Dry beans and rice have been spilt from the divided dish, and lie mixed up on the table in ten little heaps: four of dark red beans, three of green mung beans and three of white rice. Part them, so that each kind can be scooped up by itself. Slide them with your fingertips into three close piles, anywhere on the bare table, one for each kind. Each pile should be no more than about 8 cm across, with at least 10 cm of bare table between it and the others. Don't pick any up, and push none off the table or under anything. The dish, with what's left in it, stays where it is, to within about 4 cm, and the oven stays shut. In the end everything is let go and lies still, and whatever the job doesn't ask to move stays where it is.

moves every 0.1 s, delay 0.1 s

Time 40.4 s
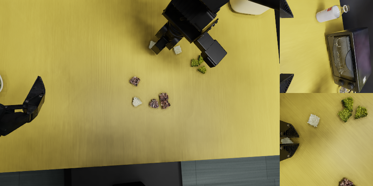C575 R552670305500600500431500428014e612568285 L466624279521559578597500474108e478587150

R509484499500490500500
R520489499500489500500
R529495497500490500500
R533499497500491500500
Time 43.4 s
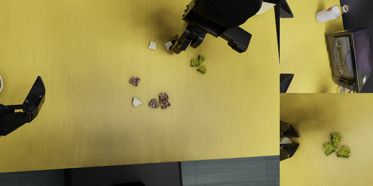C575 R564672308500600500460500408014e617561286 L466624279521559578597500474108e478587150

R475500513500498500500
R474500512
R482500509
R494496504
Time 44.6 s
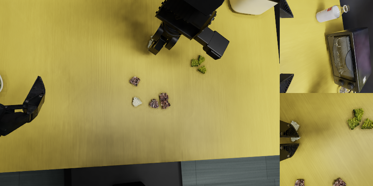C575 R546666303501600500448500415014e605563286 L466624279521559578597500474108e478587150

R476500480500506500500
R472501474499506501500
R480501482500504501500
R487502485500504500500
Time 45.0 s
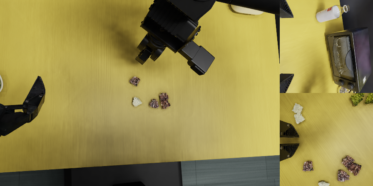C575 R538666296500600501441500419014e602566285 L466624279521559578597500474108e478587150

R486501486500504500500
R485501485
R488501488499502500500
R491500491
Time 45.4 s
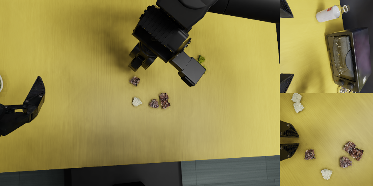C575 R532666290500600500437500422014e601569284 L466624279521559578597500474108e478587150

R493500493500502500500
R494501494e499510496
R494501493500501500500e499511496
R492500493499502501500
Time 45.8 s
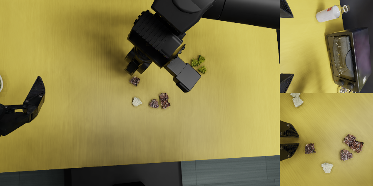C575 R531666288501600501436501423014e600570284 L466624279521559578597500474108e478587150

R492499494
R493499496
R495499497
R497500499
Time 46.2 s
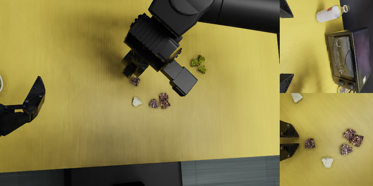C575 R529666286500600500435501424014e599572283 L466624279521559578597500474108e478587150

hold
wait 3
R498507500
R499516500
R501515498
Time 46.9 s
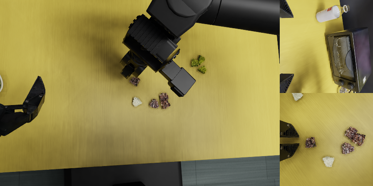C575 R528669287500600501435500424014e599573283 L466624279521559578597500474108e478587150

R503510497
R510505491500498500500
R517503485500495500500
R525502478499490499500
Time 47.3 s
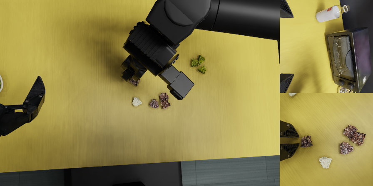C575 R531671284499600500437500423014e601575282 L466624279521559578597500474108e478587150

R528501476500486499500e525508496
R519501484500491500500e517508496
R518500485499501501500
R523499484500506501500
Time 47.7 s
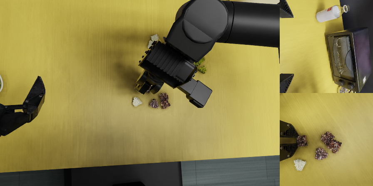C575 R539671277500600501445501416014e610577280 L466624279521559578597500474108e478587150

R524501485499508500500
R517501487499509500500
R506495495500505500500
R500491499
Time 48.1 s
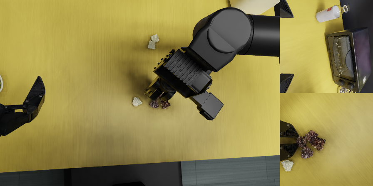C575 R547671273500600500437500422014e619579279 L466624279521559578597500474108e478587150

R495486498500505500500
R494483494500510500500
R492490488500515500500
R491497484500518500500
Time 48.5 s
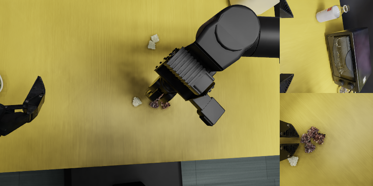C575 R545666272500600501429501430014e621579278 L466624279521559578597500474108e478587150

R490500479499519501500
R490500479499519501500e508522483
R491500481499517501500
R492501482499514501500
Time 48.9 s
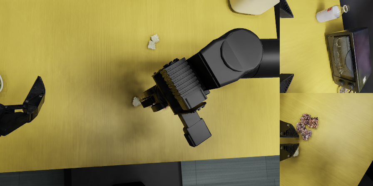C575 R541666264500600501411500454014e624587273 L466624279521559578597500474108e478587150

R494500486499511500500
R497500491499506500500
R497500494500505500500e500498501
R497499495500507500500e500498502
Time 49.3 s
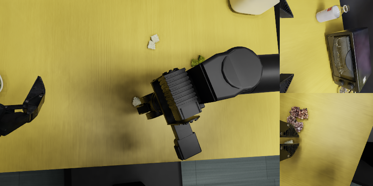C575 R539666261500600500406500465014e624591269 L466624279521559578597500474108e478587150

R497499493500506500500
R497500492500506500500
R497501491499507500500
R497501492499505500500e498499502
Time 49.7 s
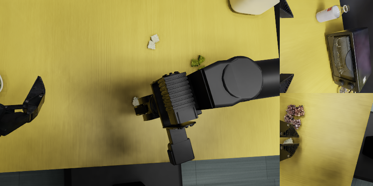C575 R538666259500600500403500474014e624591269 L466624279521559578597500474108e478587150

R499500495e498496504
hold
hold
hold
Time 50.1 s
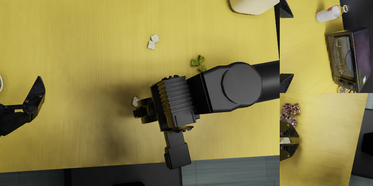C575 R537666258500600500403500477014e624591269 L466624279521559578597500474108e478587150

hold
R500509500
R500517500
R501516501
R500510501
R497505511500502500500
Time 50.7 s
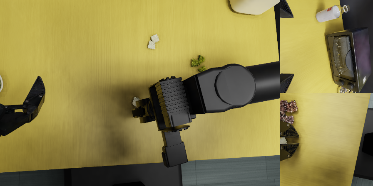C575 R537671258500600500403500477014e623591269 L466624279521559578597500474108e478587150

R496502520500504500500
R494500530500509500500e494492508
R492499537501514500500e494493507
R495499526501510500500
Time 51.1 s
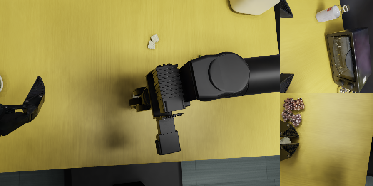C575 R535672268500600500401500489014e621590271 L466624279521559578597500474108e478587150

R497499524500510500500
R498499531500514500500
R498499528501512500500
R500499527500512501500
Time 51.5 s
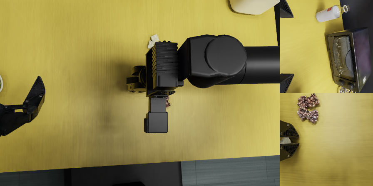C575 R534672277501600500400501503014e620590272 L466624279521559578597500474108e478587150

R501500532500514501500
R502500528501511500500
R504500527500511500500
R505499531500513500500
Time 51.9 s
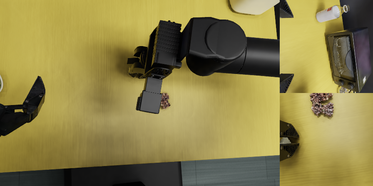C575 R535672287500600500402500519014e620589272 L466624279521559578597500474108e478587150

R505499528500511500500
R507499527500511500500
R508499531500513500500
R508499526500510500500
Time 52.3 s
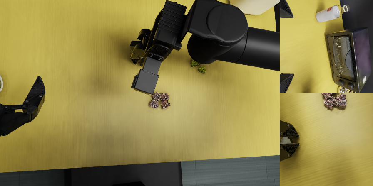C575 R537672298501600500406501535014e619589272 L466624279521559578597500474108e478587150

R507499522500508501500
R509499523500509501500
R509499521501508500500
R507499516501506500500
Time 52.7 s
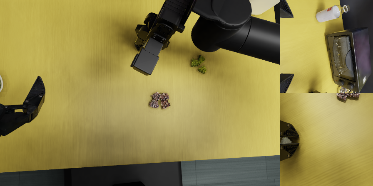C575 R540672308500600500412500547014e619588273 L466624279521559578597500474108e478587150

R502495506
R499491500
R498471498
R499454500
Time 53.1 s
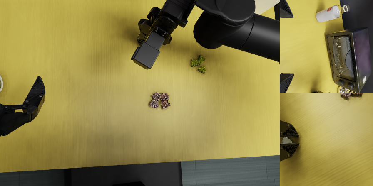C575 R541667308501600499413501549014e620587274 L466624279521559578597500474108e478587150

R498465505
R499487504e502492505
hold
hold
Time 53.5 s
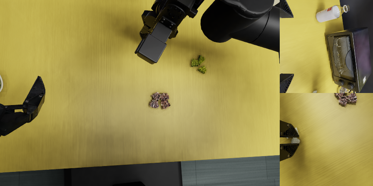C575 R540659309500600500413500549014e622584275 L466624279521559578597500474108e478587150

hold
hold
R516489496500497500540
R533478492500494500540
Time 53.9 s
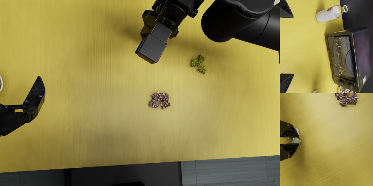C575 R541658309500600500413500548018e624583275 L466624279521559578597500474108e478587150

R543472493500493500540
R542471493500493500540
R541471493501493500540e540473491
R541470493501493500540e539471489
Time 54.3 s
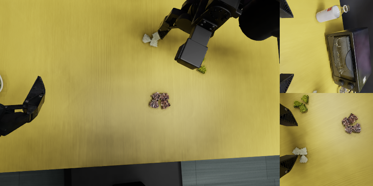C575 R557648305500600499408500540070e639577272 L466624279521559578597500474108e478587150

R542470494501492500530
R542472493501493500517
R542471493501493500507
R541471492501493500500
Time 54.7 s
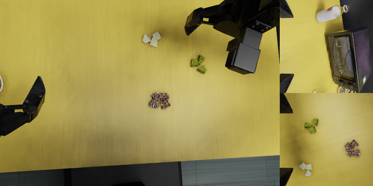C575 R576636301500600499404500527108e654566266 L466624279521559578597500474108e478587150

R525481498501496500500
R509493501e506490497
R499499501
hold
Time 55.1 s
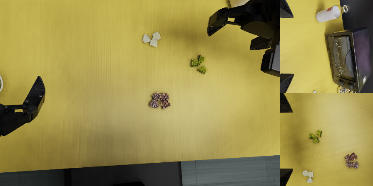C575 R582631300500600500403500524108e660561262 L466624279521559578597500474108e478587150

hold
hold
hold
hold
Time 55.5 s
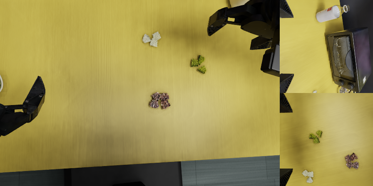C575 R582631300500600500403500524108e660561262 L466624279521559578597500474108e478587150

hold
hold
hold
hold
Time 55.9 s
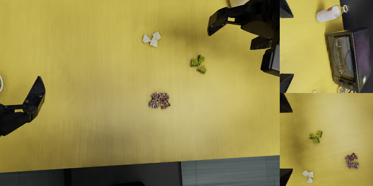C575 R582631300500600500403500524108e660561262 L466624279521559578597500474108e478587150

hold
hold
hold
hold
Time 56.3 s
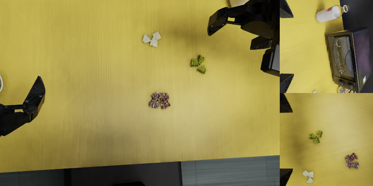C575 R582631300500600500403500524108e660561262 L466624279521559578597500474108e478587150

done
